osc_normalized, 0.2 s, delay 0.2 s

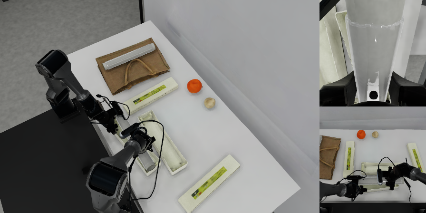R 206 -92 130, 1 22 -98, -100 -1 -1, 42. L 162 108 67, 25 -1 -97, 0 100 -1, 41. Camera 85 -472 1157, 26 44 -86, 86 -52 0

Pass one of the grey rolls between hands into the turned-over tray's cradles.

[0.002, 0.002, 0.017, -0.003, 0.006, 0.011, 1.00, 0.004, -0.007, 0.063, -0.013, -0.003, -0.002, 0.21]
